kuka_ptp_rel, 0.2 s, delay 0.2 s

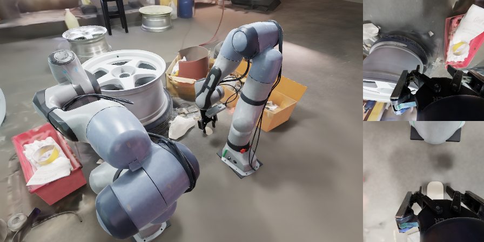R joints 35 -5 -34 -171 -11 148 6, 226 -290 19, -31 -5 -95, -10 99 -2, 79. L joints 4 -61 7 -160 2 125 8, 347 354 376, 44 0 -90, 0 100 0, 88. Camera -443 348 922, 63 -39 -67, -53 -85 0

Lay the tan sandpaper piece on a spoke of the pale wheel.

R: PTP_REL {A1 0.27, A2 0.08, A3 -0.14, A4 0.03, A5 -0.20, A6 0.11, A7 0.23}
R: GRIP(79.0)
